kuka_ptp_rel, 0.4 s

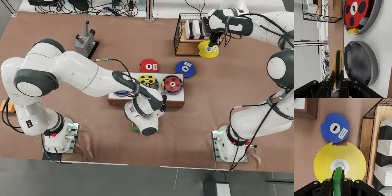R joints 5 3 8 -121 0 124 -85, 529 -394 233, 0 0 -100, 99 15 0, 14. L joints -58 23 -34 -121 79 99 -50, 237 -4 192, 88 5 -47, -47 -2 -88, 15. Camera -248 -16 1116, 40 1 -92, 5 -100 1

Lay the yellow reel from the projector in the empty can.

R: GRIP(0.2)
L: PTP_REL {A1 -0.02, A2 0.94, A3 -0.03, A4 0.22, A5 0.50, A6 -0.18, A7 -0.59}
L: GRIP(0.3)
